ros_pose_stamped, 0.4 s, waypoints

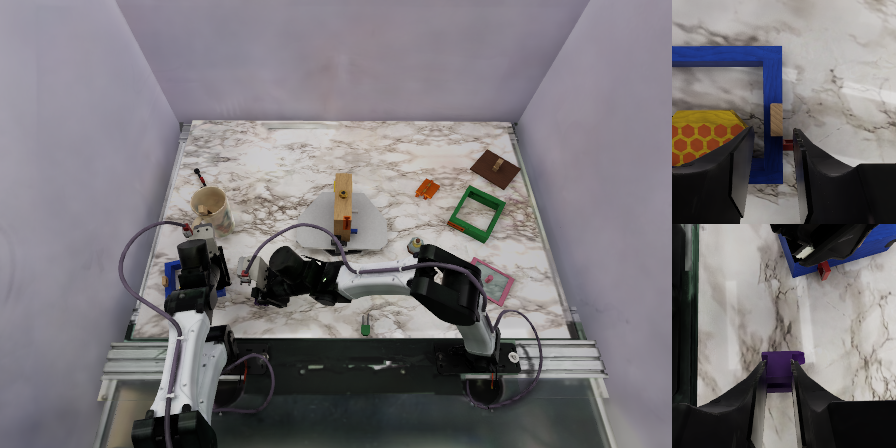R 140 227 63, 5 84 -53, 100 -4 2, 19. L 204 346 57, 69 17 -70, 24 -97 0, 31. Camera -162 46 951, 50 -1 -87, -1 -100 1
right_pose: {position: {x: 0.1400, y: 0.2267, z: 0.0633}, orientation: {x: -0.629, y: -0.609, z: -0.356, w: 0.327}}
right_gripper: {position: 0.0193}
left_pose: {position: {x: 0.2036, y: 0.3458, z: 0.0571}, orientation: {x: -0.916, y: -0.113, z: -0.382, w: 0.044}}
left_gripper: {position: 0.0314}

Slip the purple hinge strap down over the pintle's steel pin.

right_pose: {position: {x: 0.1790, y: 0.1862, z: 0.0918}, orientation: {x: -0.573, y: -0.638, z: -0.449, w: 0.252}}
right_gripper: {position: 0.0000}
left_pose: {position: {x: 0.2037, y: 0.3467, z: 0.0570}, orientation: {x: -0.915, y: -0.113, z: -0.384, w: 0.046}}
left_gripper: {position: 0.0320}
